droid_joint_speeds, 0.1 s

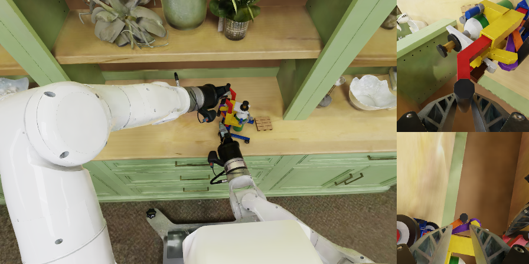R joints -91 -59 43 -110 -77 40 8, 508 -59 109, 98 17 -8, 5 16 99, 25. L joints -38 -82 72 -92 -7 -2 27, 585 -68 211, 50 -71 -49, 24 66 -71, 15. Camera 85 53 809, 50 -2 -87, -5 -100 0

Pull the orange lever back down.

[-0.08, 0.30, 0.15, -0.04, 0.32, -0.43, -0.34, 0.70, -0.10, 0.00, -0.09, -0.31, -0.27, 0.39, -0.16, 1.00]
